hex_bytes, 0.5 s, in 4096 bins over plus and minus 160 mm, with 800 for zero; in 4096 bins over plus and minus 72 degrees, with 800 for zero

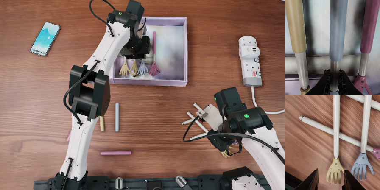R 240 818 117, -1 100 0, 74 0 67, 26. L -5 871 429, 30 95 -1, 95 -30 -4, 8. Camera 906, -1 95 30, 100 1 0

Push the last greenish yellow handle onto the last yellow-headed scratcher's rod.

800800800800800800B678027FE7C6800800800B7D
